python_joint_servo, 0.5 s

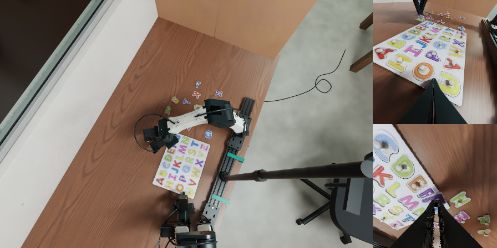R joints 31 119 86 -55 -1 -31, 335 -53 55, 3 3 -100, 89 -46 1, 8. L joints 26 94 9 -12 62 89, 155 165 19, 34 -81 -47, -89 -44 13, 0. Camera 166 119 1115, 11 -27 -96, -92 -39 0
right.servo_j([0.543, 2.078, 1.493, -0.956, -0.014, -0.546])
right.gripper.move(0.008)
left.servo_j([0.448, 1.638, 0.150, -0.206, 1.079, 1.551])
left.gripper.move(0.000)

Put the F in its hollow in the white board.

right.servo_j([0.575, 2.116, 1.466, -0.963, -0.002, -0.650])
right.gripper.move(0.000)
left.servo_j([0.446, 1.642, 0.149, -0.202, 0.957, 1.538])
